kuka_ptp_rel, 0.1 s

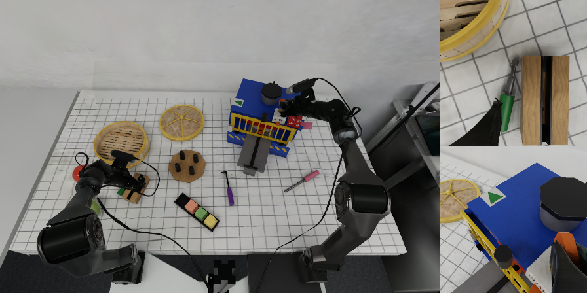R joints -4 100 -90 44 44 -56, 496 -228 282, 70 42 -57, 51 -86 -1, 9. L joints 18 80 -41 -20 40 50, 277 338 86, 32 -10 -94, -31 -95 -1, 98. Camera -104 22 910, 55 -2 -84, 0 -100 2

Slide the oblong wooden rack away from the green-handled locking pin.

R: GRIP(0.0)
L: PTP_REL {A1 0.16, A2 0.02, A3 -0.07, A4 -0.04, A5 0.10, A6 0.20}
L: GRIP(99.2)
